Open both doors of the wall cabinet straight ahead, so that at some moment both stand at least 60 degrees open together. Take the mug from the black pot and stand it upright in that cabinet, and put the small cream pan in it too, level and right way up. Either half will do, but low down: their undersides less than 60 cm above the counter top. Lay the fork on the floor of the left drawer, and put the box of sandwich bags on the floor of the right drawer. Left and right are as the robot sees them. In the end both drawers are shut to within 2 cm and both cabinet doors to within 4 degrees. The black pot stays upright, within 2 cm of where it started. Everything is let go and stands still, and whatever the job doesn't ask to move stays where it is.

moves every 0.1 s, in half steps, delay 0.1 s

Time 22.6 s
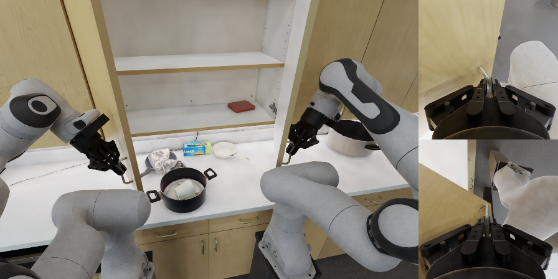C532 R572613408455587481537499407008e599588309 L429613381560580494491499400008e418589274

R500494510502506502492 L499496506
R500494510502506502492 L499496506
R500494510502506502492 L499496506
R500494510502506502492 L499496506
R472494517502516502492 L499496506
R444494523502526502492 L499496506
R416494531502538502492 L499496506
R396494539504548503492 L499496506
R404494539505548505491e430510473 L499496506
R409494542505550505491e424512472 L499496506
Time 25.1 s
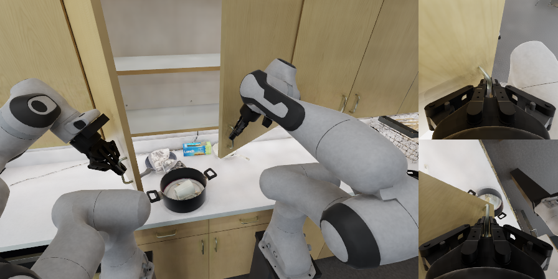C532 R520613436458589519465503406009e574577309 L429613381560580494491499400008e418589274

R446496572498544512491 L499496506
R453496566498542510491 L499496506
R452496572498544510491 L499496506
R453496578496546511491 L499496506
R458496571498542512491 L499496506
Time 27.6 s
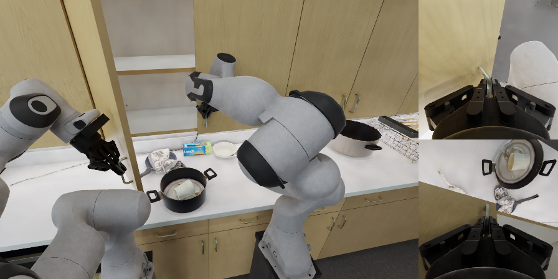C532 R494613481477588542414502449009e538557339 L429613381560580494492499400008e418589274

R502496509501514506519 L499496506
R512502511501514506510 L499496506
R522504513501516506500 L499496506
R522504511499516506500 L499496506
R522504511499516506500 L499496506
R522504511499516506500 L499496506
R522504511499516506500 L499496506
R522504511499516506500 L499496506
R522504511499516506500 L499496506
R522504511499516506500 L499496506
R522504511499516506500 L499496506
R522504511499516506500 L499496506
R522504511499516506500 L499496506
R522504511499516506500 L499496506
R522504511499516506500 L499496506
R522504511499516506500 L499496506
R522504511499516506500 L499496506
R522504511499516506500 L499496506
R522504511499516506500 L499496506
R522504511499516506500 L499496506
R522504511499516506500 L499496506
R522504511499516506500 L499496506
R529480500499516506500 L499496506
R535456489499516506500 L499496506
R539442478499516506500 L499496506
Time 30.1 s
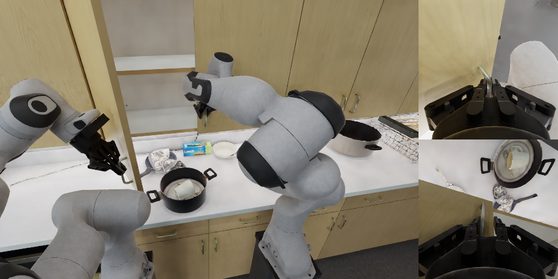C532 R491612480477588542414502448028e538557339 L429613381560580494492499400008e418589274

R543428472501514506500 L499496506
R539444461502506502500 L499496506
R533466450502496498500 L499496506
R525498442501482496500 L499496506
R515518438499470494500 L499496506
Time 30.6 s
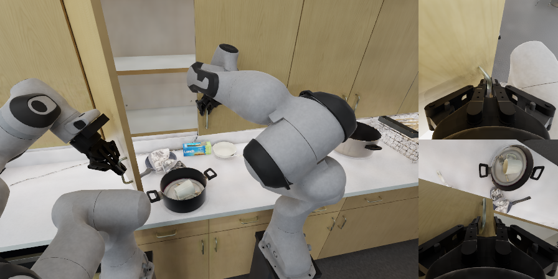C532 R494607476475589538417500445028e542556337 L429613381560580494492499400008e418589274

R504540433495464495500 L499496506
R493562427491460494500 L499496506
R479586424485456495500 L499496506
R468608418480454496500 L499496506
R455630411475450495500 L499496506
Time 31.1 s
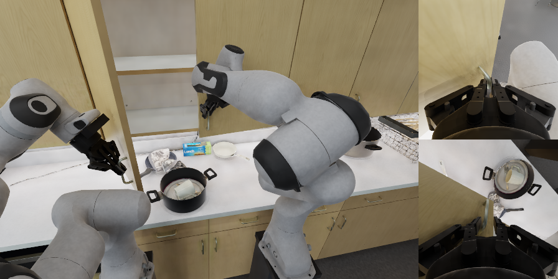C532 R495608472472590534434508426028e546555335 L429613381560580494492499400008e418589274

R457616421474464499500 L499496506
R500500500500500500500 L499496506
R500500500500500500500 L499496506
R500496498 L499496506
R501500496 L499496506
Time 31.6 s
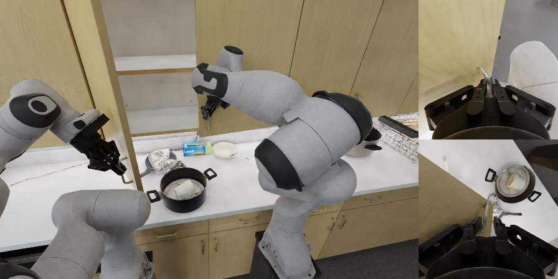C532 R496609472473590534440512421028e547555335 L429613381560580494492499400008e418589274

R499500496 L499496506
R499502496495504503500 L499496506
R499502494495504505500 L499496506
R499502494495504505500 L499496506
R497504493495504505500 L499496506
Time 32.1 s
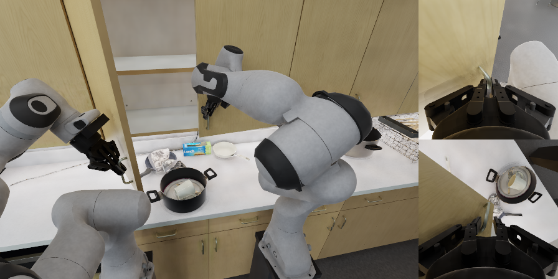C532 R496608472474590535441513421028e546555336 L429613381560580494492499400008e418589274

R498506491495504505500 L499496506
R498506491495504505500 L499496506
R498506491495504505500 L499496506
R507500495495504505540 L499496506
R515494499495504505540 L499496506
R520480494495504505540 L499496506
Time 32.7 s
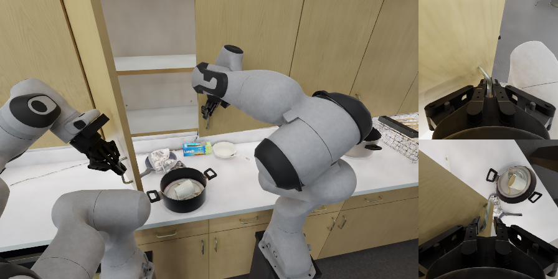C532 R496608472473590534441513420035e547555336 L429613381560580494492499400008e418589274

R534468495495508505540 L499496506
R546462493495510505533 L499496506
R557460492497510504521 L499496506
R563482493496512501509 L499496506
R568506496496514497500 L499496506
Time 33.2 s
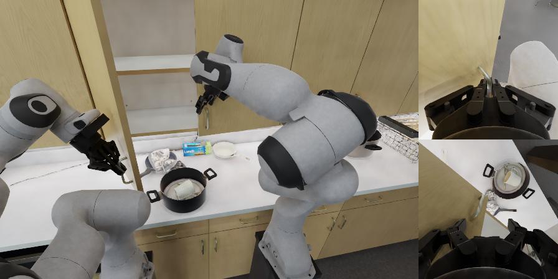C532 R492598470469589533444511418085e548555336 L429613381560580494492499400008e418589274

R570522498497516495500 L499496506
R569528500497516493500 L499496506
R569530500497516493500 L499496506
R567530500497516495500 L499496506
R564528499497516495500 L499496506
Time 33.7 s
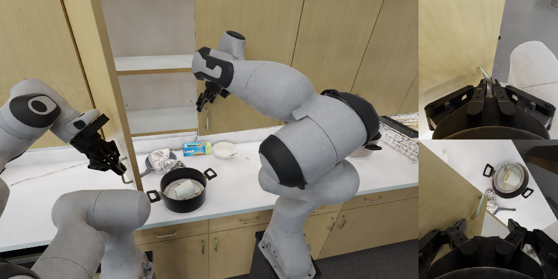C532 R494597470469589533444510418085e549555335 L429613381560580494492499400008e418589274

R550524496496514497500 L499496506
R534516495498510498500 L499496506
R515508495500508498500 L499496506
R503502496 L499496506
L499496506
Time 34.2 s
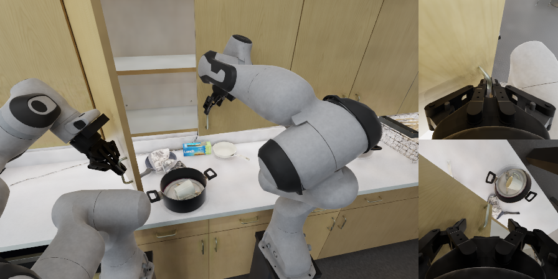C532 R501600469472590533439510421085e548556333 L429613381560580494492499400008e418589274

R493500503 L499496506
R493502505 L499496506
R495502505 L499496506
R495502505 L499496506
R495500505 L499496506
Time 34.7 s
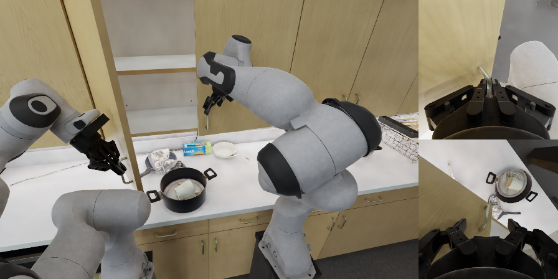C532 R501600469473590534438511422085e548557332 L429613381560580494492499400008e418589274

R495500505 L499496506
R495498505 L499496506
R495498505 L499496506
R493522486494488501500 L499496506
R491546465490478500500 L499496506
R492544468490478500500 L499496506
R491560457487472501500 L499496506
R489568447485468501500 L499496506
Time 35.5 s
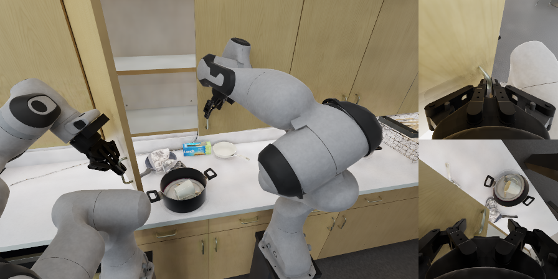C532 R501604466474592530443510419085e549557332 L429613381560580494492499400008e418589274

R487578438483462503500 L499496506
R481582435481460504500 L499496506
R477584434480458506500 L499496506
R474580437480460508500 L499496506
R468580440480460508500 L499496506
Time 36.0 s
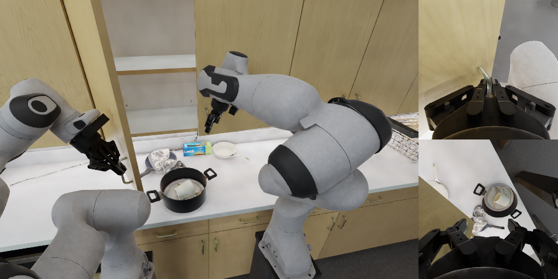C532 R500617456474595516459504409085e553556331 L429613381560580494492499400008e418589274

R461582443478458508500 L499496506
R458578448478460508500 L499496506
R449582452478460508500 L499496506
R442584457480460506500 L499496506
R439584461482460506500 L499496506
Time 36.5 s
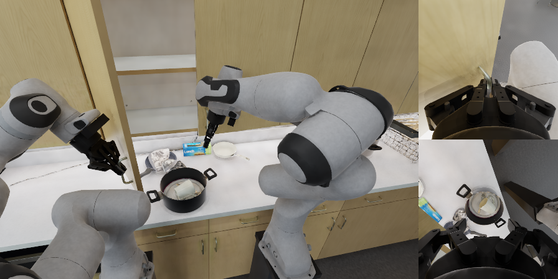C532 R496631446473596499480494402085e557551337 L429613381560580494492499400008e418589274

R431584467484460507500 L499496506
R427582470484462507500 L499496506
R422580471484462507500 L499496506
R433560480486470507500 L499496506
R434560482489470506500 L499496506
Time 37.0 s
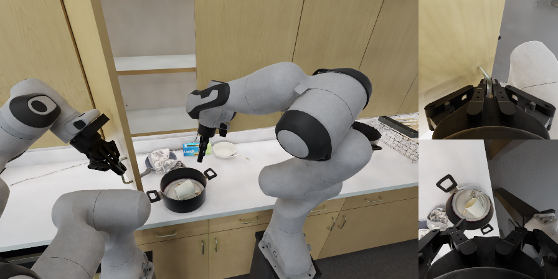C532 R487646440477596486501486401085e556545350 L429613381560580494492499400008e418589274

R436564484493468505500 L499496506
R434572484493464503500 L499496506
R448562487496470501500 L499496506
R448568495495468503500 L499496506
R448574503497466504500e498490653 L499496506
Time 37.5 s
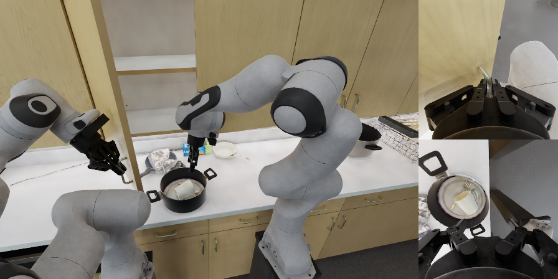C532 R476657436480596480516483403085e554542365 L429613381560580494492499400008e418589274

R456566507497470504500 L499496506
R457574520499468506500 L499496506
R463582531501466506500 L499496506
R469568528501474506500 L499496506
R473564531499480506500 L499496506
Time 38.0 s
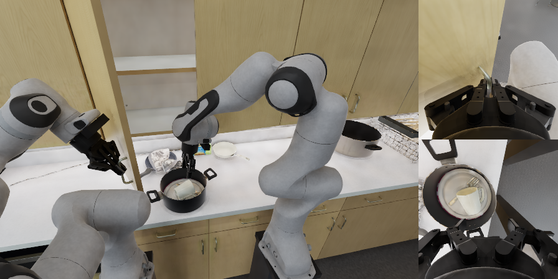C532 R472668440485597482535488407085e554541385 L429613381560580494492499400008e418589274

R478556534501484504500 L499496506
R484550537504486503500 L499496506
R489544534504488503500 L499496506
R489538524502490502500 L499496506
R490534516502492502500 L499496506
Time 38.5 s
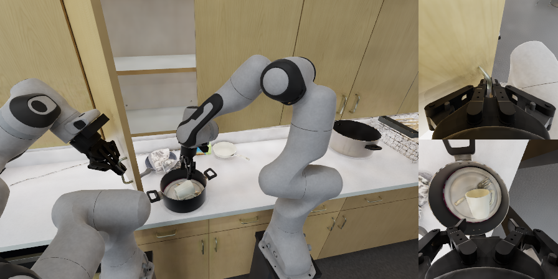C532 R470676447485598484545492411085e555544403 L429613381560580494492499400008e418589274

R489530512502494502500 L499496506
R490528510502494500500 L499496506
R492528511502494500500 L499496506
R492528511 L499496506
R492528511502496500500 L499496506
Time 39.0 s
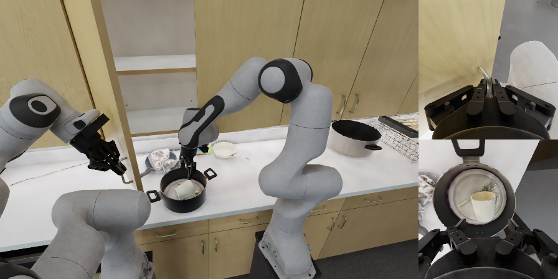C532 R470678450486598486548494412085e556546408 L429613381560580494492499400008e418589274

R492528509 L499496506
R493524503 L499496506
R492520498 L499496506
R493518496 L499496506
R493516496 L499496506
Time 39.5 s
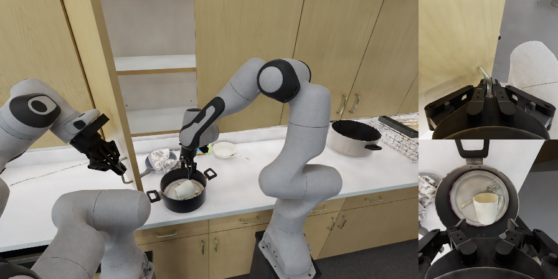C532 R470680452486598487549495413085e555547410 L429613381560580494492499400008e418589274

R493516496 L499496506
R493516496 L499496506
R494512499 L499496506
R498506502 L499496506
L499496506
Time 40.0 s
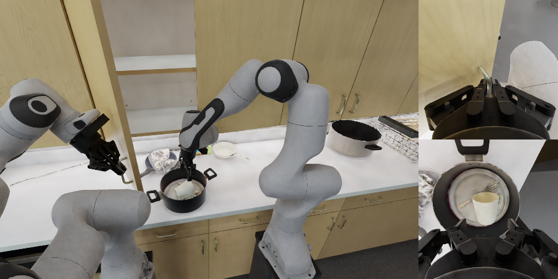C532 R469682451486598486549495413085e555547412 L429613381560580494492499400008e418589274

L499496506
R502496500 L499496506
R502496500 L499496506
R502498498 L499496506
R502498498 L499496506
R502498498 L499496506
R502498498 L499496506
R502498498 L499496506
R502498498 L499496506
R500522498500498500500 L499496506
R499548496 L499496506
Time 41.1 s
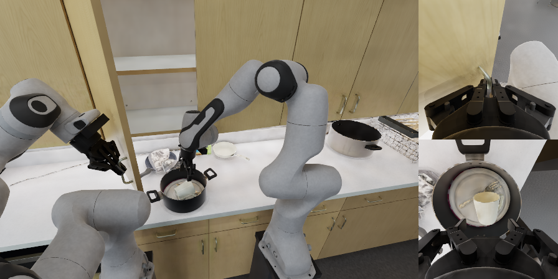C532 R468682452486598486549495413085e554548413 L429613381560580494492499400008e418589274

R494574491 L499496506
R489594485 L499496506
R485606483495502503500 L499496506
R483608482495502505500 L499496506
R482598486495502503500 L499496506
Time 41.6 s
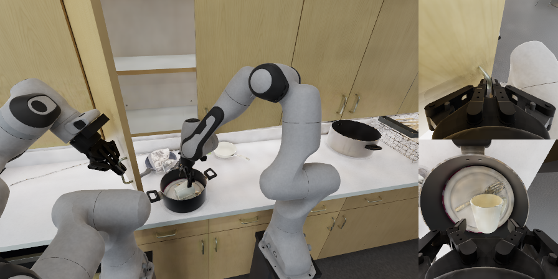C532 R468694450486598488551496414085e551553420 L429613381560580494492499400008e418589274

R482588490 L499496506
R484558499 L499496506
R487534503 L499496506
R490514508 L499496506
R492506511 L499496506
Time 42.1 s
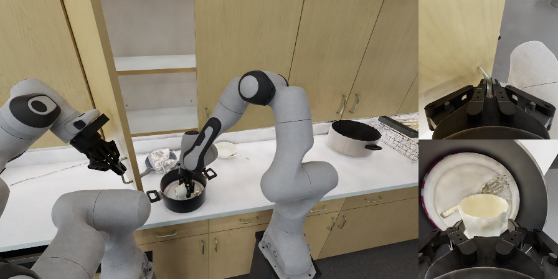C532 R466706447485598486551495414085e546560427 L429613381560580494492499400008e418589274

R494504511500502502460 L499496506
R496504509500502500460 L499496506
R496506507500502500460 L499496506
R499506504498500500460 L499496506
R500506502498500500460 L499496506
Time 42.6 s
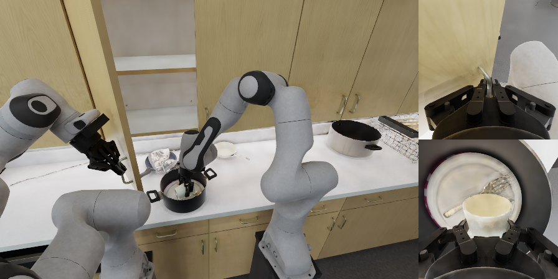C532 R466706449485598486550496413070e545560428 L429613381560580494492499400008e418589274

R500506502498500500460 L499496506
R500506500 L499496506
R500506500 L499496506
R500506498 L499496506
R500506498 L499496506
R500476498 L499496506
R500448498 L499496506
R500412498 L499496506
R502380498 L499496506
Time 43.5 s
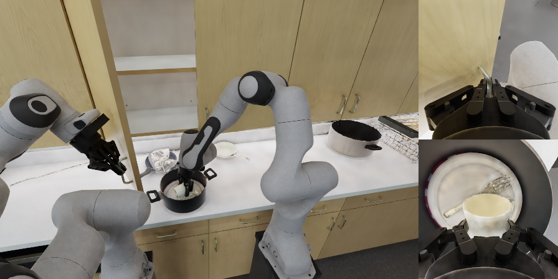C532 R465705449485598485550495413070e546560427 L429613381560580494492499400008e418589274

R508370500 L499496506
R517372497 L499496506
R522404492507496497490 L499496506
R525436487505496497490 L499496506
R526462483 L499496506
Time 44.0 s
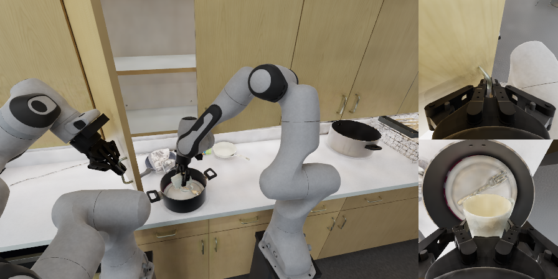C532 R462689451484598485549495413070e552554421 L429613381560580494492499400008e418589274

R526476481 L499496506
R526480481 L499496506
R524478483 L499496506
R521476488 L499496506
R517474497 L499496506
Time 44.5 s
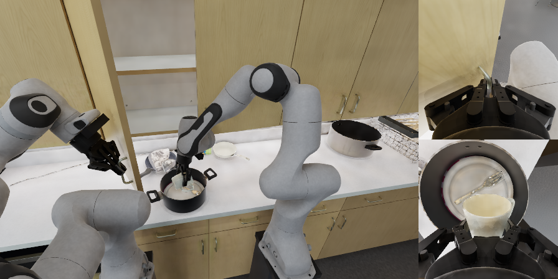C532 R464688449484597483550493414070e552552419 L429613381560580494492499400008e418589274

R509476504506500499490 L499496506
R504480509506500499490 L499496506
R498488508 L499496506
R497496505 L499496506
R496502501 L499496506
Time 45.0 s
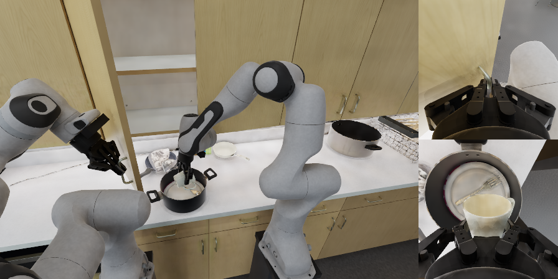C532 R466685449486598486550495414070e553549414 L429613381560580494492499400008e418589274

R494506499 L499496506
R494506499 L499496506
R494506501 L499496506
R494506501 L499496506
R494506501 L499496506
R494506501 L499496506
R494506501 L499496506
R494506501 L499496506
R494506501 L499496506
R494504501 L499496506
R493502503 L499496506
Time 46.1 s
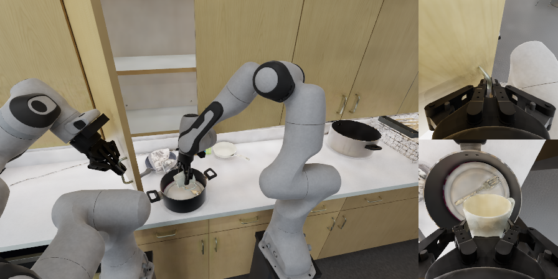C532 R466685448486598486550495414070e553549414 L429613381560580494492499400008e418589274

R493500505 L499496506
R495498505 L499496506
R497498504 L499496506
L499496506
L499496506
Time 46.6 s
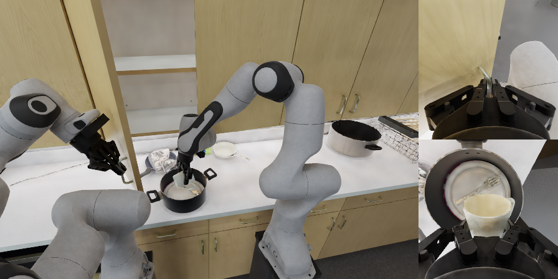C532 R465685449485598485550495414070e553550415 L429613381560580494492499400008e418589274

L499496506
L499496506
L499496506
L499496506
R480488506512490502490 L499496506
R457476511522480503490 L499496506
R437462515532470503490 L499496506
R425450515538466504490 L499496506
R425440517540466504490 L499496506
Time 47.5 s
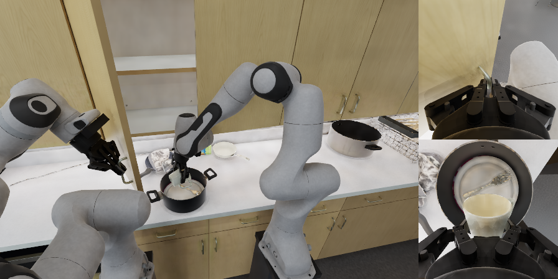C532 R459683450483598493560504420070e551550414 L429613381560580494492499400008e418589274

R430432520542468503490 L499496506
R438424524545470501490 L499496506
R442418524547470502490 L499496506
R446408525547470502490 L499496506
R446404523546472504490 L499496506
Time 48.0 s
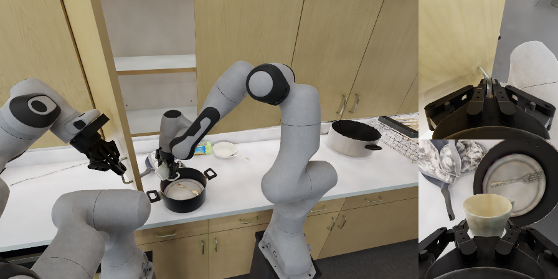C532 R443673452479597512577524441070e546550411 L429613381560580494492499400008e418589274

R448398522548472504490 L499496506
R450394522548472504490 L499496506
R453392521548472504490 L499496506
R455388521548474504490 L499496506
R455384521548474504490 L499496506
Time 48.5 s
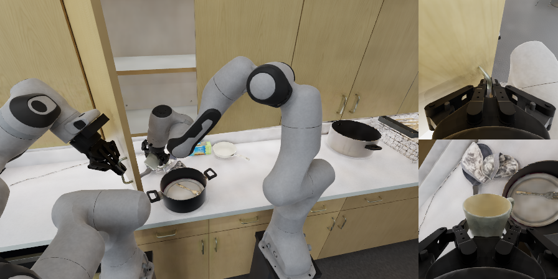C532 R431658455471590532587539468070e545548405 L429613381560580494492499400008e418589274

R457382522548474504490 L499496506
R457378522548476504490 L499496506
R458376524550476504490 L499496506
R461376529550476504490 L499496506
R462376535550476504490 L499496506
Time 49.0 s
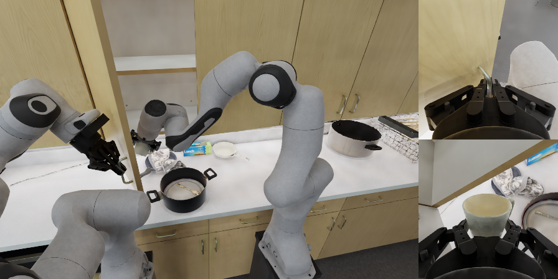C532 R420640458460578548589546500070e545546401 L429613381560580494492499400008e418589274

R464382546551476502490 L499496506
R464388556551476502490 L499496506
R463406568549476500490 L499496506
R460422575545476499490 L499496506
R467448558533482501490 L499496506
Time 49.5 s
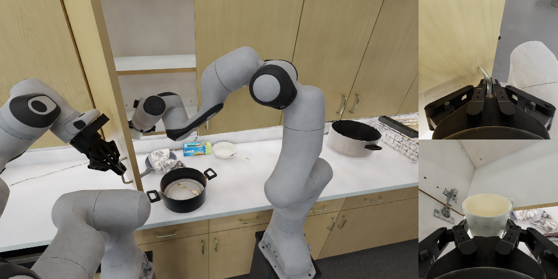C532 R412623466450561562587541529070e545546401 L429613381560580494492499400008e418589274

R456466564531480498490 L499496506
R448476571534476495490 L499496506
R453480558527482498490 L499496506
R448484565529480496490 L499496506
R444482572536476493490 L499496506
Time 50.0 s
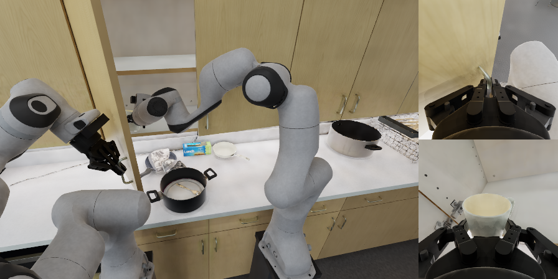C532 R407618477444550566583530547070e541550407 L429613381560580494492499400008e418589274

R438482579543472491490 L499496506
R438486583543472491490 L499496506
R450486563532480494490 L499496506
R454492556530480494490e462542535 L499496506
R457492548530480494490 L499496506
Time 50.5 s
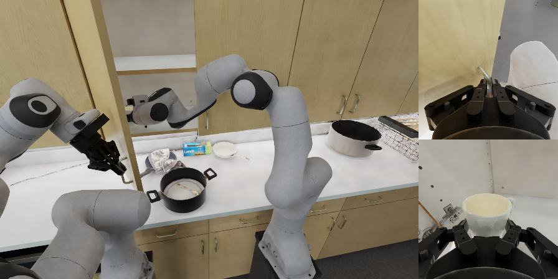C532 R399620489437540567576513564070e536557415 L429613381560580494492499400008e418589274

R463486541528482494490 L499496506
R471490531519488498490 L499496506
R477494522512492502490 L499496506
R485496515509494504490 L499496506
R487488512505498505490 L499496506
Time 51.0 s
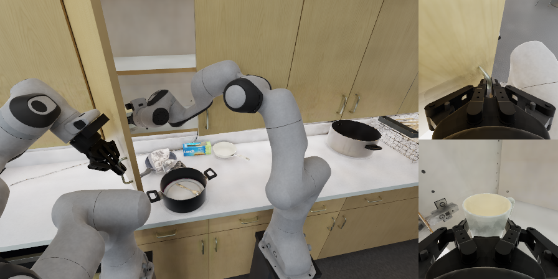C532 R395624494434536565570500571070e531562419 L429613381560580494492499400008e418589274

R490486508503500507490 L499496506
R490484508503500507490 L499496506
R492490509503500507490 L499496506
R492494509503500507490 L499496506
R492498509502502509490 L499496506
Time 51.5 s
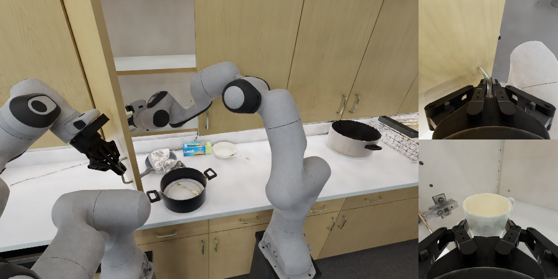C532 R395626495433536565569499572070e530563420 L429613381560580494492499400008e418589274

R492498509500502508490 L499496506
R494498509501502506490 L499496506
R494498509501502506490 L499496506
R494498509501502506490 L499496506
R494498509501502506515 L499496506
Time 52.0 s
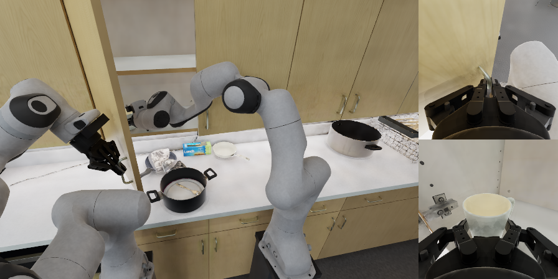C532 R395626495433535565569499572070e530563420 L429613381560580494492499400008e418589274

R494498509499502506515 L499496506
R494498507499502506515 L499496506
R495496505499502504510 L499496506
R495494503 L499496506
R498492500 L499496506
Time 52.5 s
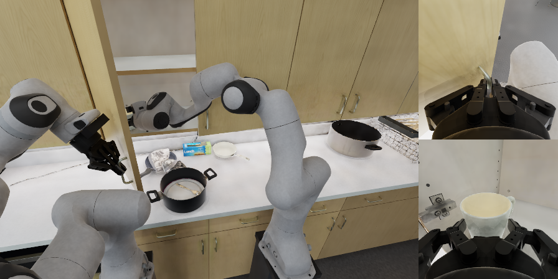C532 R394627496432534566570501572085e530564421 L429613381560580494492499400008e418589274

R502492500 L499496506
R504494501 L499496506
R506498501 L499496506
R506498499 L499496506
R504500499 L499496506
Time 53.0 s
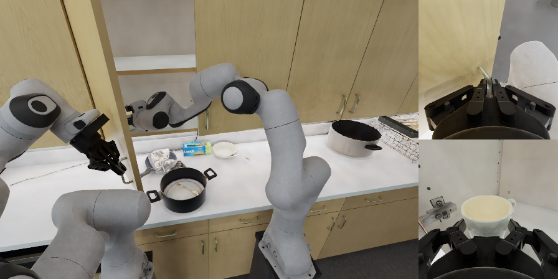C532 R393626496432533566570501571085e530564421 L429613381560580494492499400008e418589274

R503500496 L499496506
R503500496 L499496506
R503500496 L499496506
R505500497 L499496506
R505500497 L499496506
R505500497 L499496506
R505500497 L499496506
R505500497 L499496506
R505500497 L499496506
R505500497 L499496506
R502498498 L499496506
R502496498 L499496506
